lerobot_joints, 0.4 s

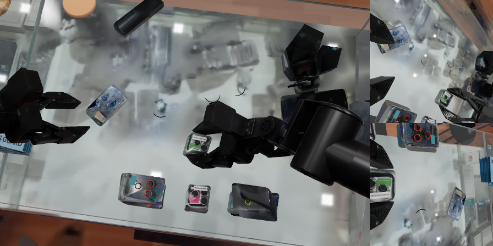R joints -84 -37 106 -97 -62 26 21, 449 27 68, 8 63 -77, 99 -13 -1, 54. L joints -106 84 -120 -111 59 23 -32, 453 273 147, 33 -58 -74, -87 -50 0, 55. Camera 165 13 1061, 32 4 -95, 13 -99 0
{"right_j1.pos": -84.5, "right_j2.pos": -37.3, "right_j3.pos": 105.5, "right_j4.pos": -97.3, "right_j5.pos": -61.6, "right_j6.pos": 25.9, "right_j7.pos": 20.9, "right_grip.pos": 52, "left_j1.pos": -106.1, "left_j2.pos": 83.6, "left_j3.pos": -119.8, "left_j4.pos": -111.3, "left_j5.pos": 59.0, "left_j6.pos": 22.8, "left_j7.pos": -32.3, "left_grip.pos": 53}

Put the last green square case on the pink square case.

{"right_j1.pos": -84.7, "right_j2.pos": -42.1, "right_j3.pos": 107.8, "right_j4.pos": -107.1, "right_j5.pos": -59.9, "right_j6.pos": 26.4, "right_j7.pos": 18.6, "right_grip.pos": 46, "left_j1.pos": -106.1, "left_j2.pos": 83.6, "left_j3.pos": -119.8, "left_j4.pos": -111.3, "left_j5.pos": 59.0, "left_j6.pos": 22.8, "left_j7.pos": -32.3, "left_grip.pos": 52}
